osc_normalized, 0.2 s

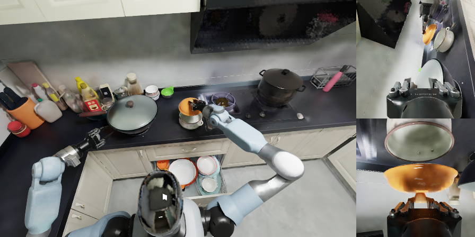R 678 -187 218, 87 39 -32, -41 91 1, 29. L 435 283 282, 77 -61 -20, -37 -16 -92, 43. Camera -104 -55 933, 66 -3 -75, -9 -100 -3

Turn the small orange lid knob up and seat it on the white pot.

[-0.002, 0.003, -0.071, -0.004, -0.007, 0.002, 1.00, 0.000, 0.000, 0.000, 0.000, 0.000, 0.000, 0.15]
